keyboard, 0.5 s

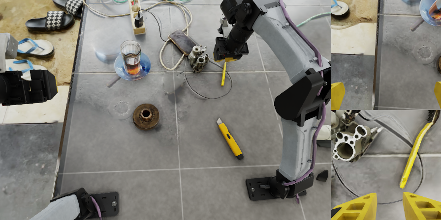R 240 566 430, -3 99 10, 100 2 7, 27. L -294 379 197, -4 88 48, 99 -1 11, 94. Camera 685, 4 93 36, 100 -4 0

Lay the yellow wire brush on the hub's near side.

R> d29 f37 w15 k3 e9 x1
